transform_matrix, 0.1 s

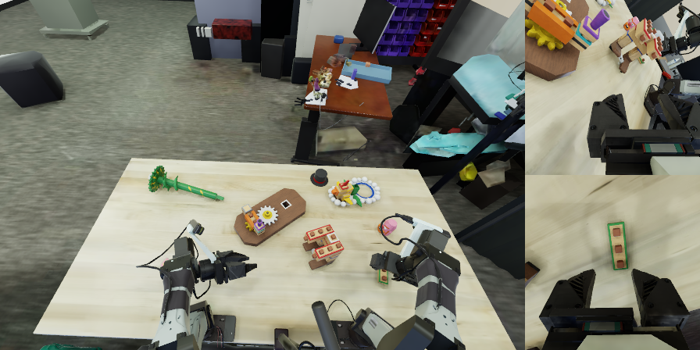R 177 -366 67, 20 -6 -98, -39 -92 -3, 61. L 176 116 135, 34 -90 -26, -53 -41 74, 57. Camera -58 76 865, 63 1 -78, 4 -100 2
right matrix: 0.897 -0.391 0.204 0.177 -0.388 -0.920 -0.056 -0.366 0.210 -0.029 -0.977 0.067; gripper: 0.061
left matrix: 0.774 -0.534 0.340 0.176 0.111 -0.414 -0.903 0.116 0.623 0.738 -0.261 0.135; gripper: 0.057

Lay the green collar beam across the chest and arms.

right matrix: 0.926 -0.289 0.243 0.184 -0.279 -0.957 -0.075 -0.382 0.254 0.002 -0.967 0.058
left matrix: 0.775 -0.532 0.340 0.177 0.111 -0.414 -0.903 0.116 0.622 0.738 -0.262 0.135; gripper: 0.058
